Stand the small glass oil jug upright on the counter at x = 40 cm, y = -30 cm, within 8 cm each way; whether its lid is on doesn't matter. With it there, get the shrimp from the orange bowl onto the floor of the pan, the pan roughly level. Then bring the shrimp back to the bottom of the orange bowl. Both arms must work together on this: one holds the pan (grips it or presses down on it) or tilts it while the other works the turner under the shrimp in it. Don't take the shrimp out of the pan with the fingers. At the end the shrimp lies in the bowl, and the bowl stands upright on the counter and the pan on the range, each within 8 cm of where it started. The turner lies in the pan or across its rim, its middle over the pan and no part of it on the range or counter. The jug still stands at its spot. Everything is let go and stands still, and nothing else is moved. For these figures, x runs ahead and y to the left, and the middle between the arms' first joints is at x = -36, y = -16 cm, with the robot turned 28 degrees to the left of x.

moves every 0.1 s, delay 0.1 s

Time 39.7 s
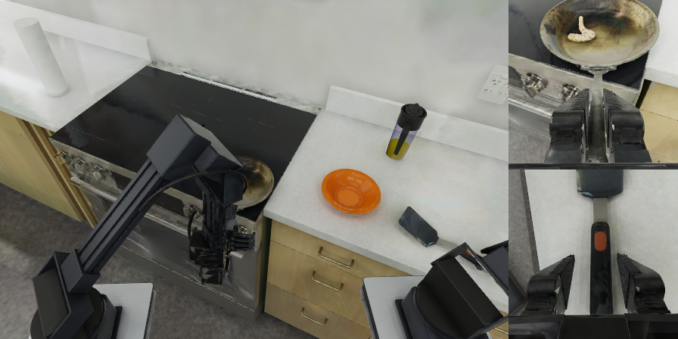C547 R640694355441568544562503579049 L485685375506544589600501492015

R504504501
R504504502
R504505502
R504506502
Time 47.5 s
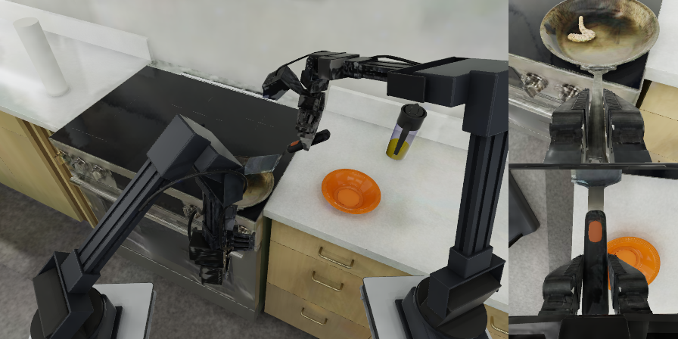C547 R531644403496600497531504595026 L485685375506544589600501492015

R494497503
R497498502
hold
hold
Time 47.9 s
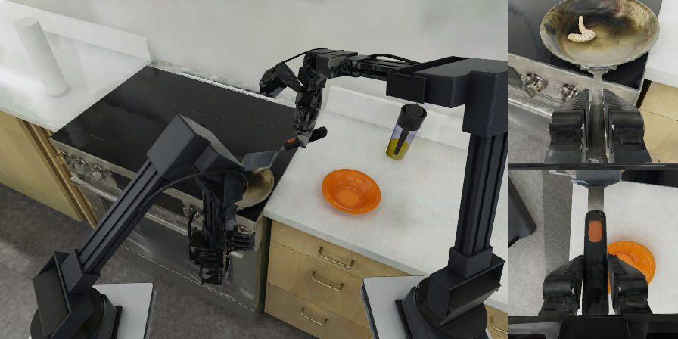C547 R529643404495600499529502596026 L485685375506544589600501492015

hold
R500515500
R500530500
R501534498
R502542495497500498490
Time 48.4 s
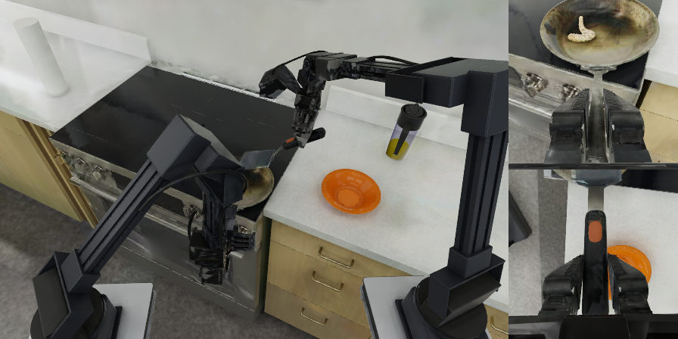C547 R528645405494600502529499596026 L485685375506544589600501492015

R503547494496501497490
R503543493496501497490
R503542493496501497490
R503544492496500497490
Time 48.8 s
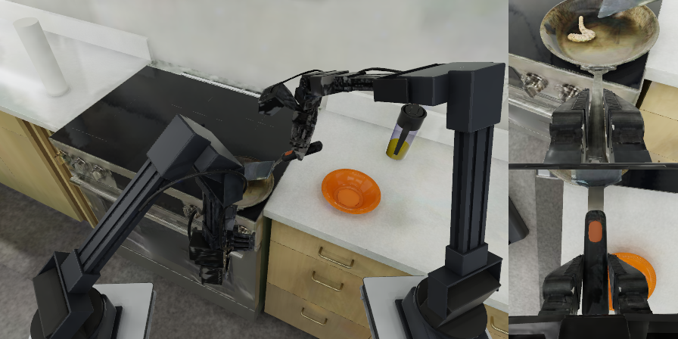C547 R528657406495600502529499596026 L485685375506544589600501492015

R504542491495500495490
R505536491495501494490
R504524492496501495490
R503515494497501497490
